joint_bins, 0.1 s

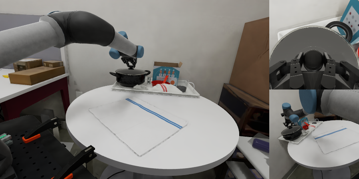R joints -165 -19 34 -142 -90 0, 946 384 169, 60 15 -79, 25 -97 0, 43. Camera 49 -368 358, 75 58 -32, 63 -78 5

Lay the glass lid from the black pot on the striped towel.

128 127 127 130 128 128 8
